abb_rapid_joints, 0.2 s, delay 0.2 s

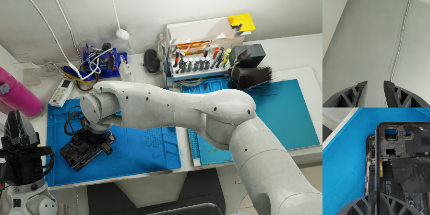R joints -31 -88 2 -70 7 27 61, 298 184 38, -26 37 -89, 84 55 -1, 4. L joints 131 -78 -105 -117 -44 -34 -25, 344 298 290, 89 -4 46, -17 -95 25, 17. Camera 99 -12 834, 36 -6 -93, -16 -99 0
T_ROB_R: MoveAbsJ [-30.7,-88.1,1.7,-70.0,6.6,26.5,61.0], vmax, fine, tool0;
T_ROB_R: g_MoveTo 3.7;
T_ROB_L: MoveAbsJ [131.0,-78.4,-105.2,-117.1,-44.1,-33.8,-25.0], vmax, fine, tool0;
T_ROB_L: g_MoveTo 16.9;

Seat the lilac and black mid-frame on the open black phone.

T_ROB_R: MoveAbsJ [-31.4,-87.1,1.4,-71.6,6.4,27.2,60.2], vmax, fine, tool0;
T_ROB_R: g_MoveTo 0.0;
T_ROB_L: g_MoveTo 17.7;
